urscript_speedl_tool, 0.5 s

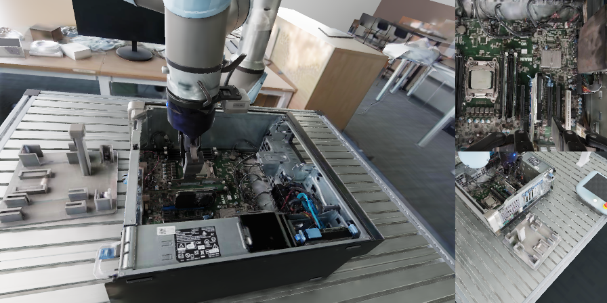R -3 336 325, 7 100 2, 23 0 -97, 29. Camera 505, 14 64 75, 98 -22 0

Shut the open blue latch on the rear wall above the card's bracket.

speedl(in_tool([-0.175, 0.002, -0.064, -0.01, 0.31, 0.00]), a=5)
rq_move(254)
